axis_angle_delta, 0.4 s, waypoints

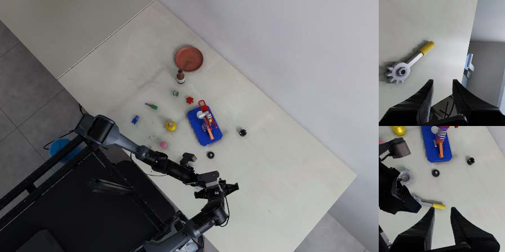R 237 -265 222, 41 29 -87, 83 -52 22, 25. L 199 -224 119, 33 -76 -57, 20 -53 82, 31. Camera 105 -255 1337, 18 20 -96, 73 -68 0

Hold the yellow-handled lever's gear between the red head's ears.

right position: 0.0 0.0 0.0
left position: -2.3 -2.0 -3.2; rotation: 0.59 -0.41 -0.70 28.7; gripper: 3.6
